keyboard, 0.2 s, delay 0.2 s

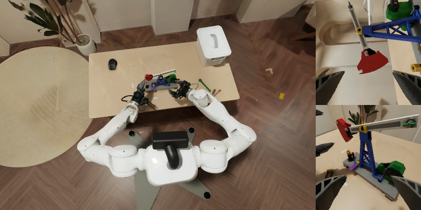R 105 1111 533, -61 53 59, 71 4 70, 85. L -102 1095 548, 38 1 93, -5 100 0, 85. Camera 1280, 0 94 33, 100 0 0

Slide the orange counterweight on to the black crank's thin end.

R> d26 f15 k3 e2 l3 x4
